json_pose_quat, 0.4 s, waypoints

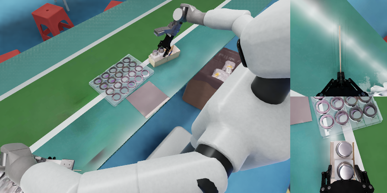R 561 -328 77, 11 42 -90, 97 -25 1, 62. L 436 576 20, -1 0 -100, -67 74 1, 1. Camera 67 351 821, 37 -38 -85, -72 -70 0
{"right": {"position": [0.561, -0.328, 0.077], "rotation": [0.134, -0.770, -0.599, -0.178], "gripper": 0.062}, "left": {"position": [0.436, 0.576, 0.020], "rotation": [0.002, 0.360, -0.933, -0.002], "gripper": 0.001}}

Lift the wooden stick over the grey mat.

{"right": {"position": [0.561, -0.327, 0.109], "rotation": [0.135, -0.770, -0.598, -0.179], "gripper": 0.063}, "left": {"position": [0.437, 0.561, 0.044], "rotation": [0.034, 0.388, -0.920, 0.047], "gripper": 0.000}}
